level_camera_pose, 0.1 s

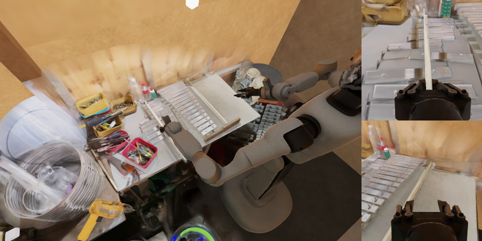R 400 862 855, -63 57 53, 64 0 77, 56. L -145 1044 685, -35 75 56, 85 0 53, 13. Camera 1079, -1 81 58, 100 1 0
R600715464437557553564500577056 L464761421465575556585500553013

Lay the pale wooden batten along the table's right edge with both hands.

L464754422465574557585500553000
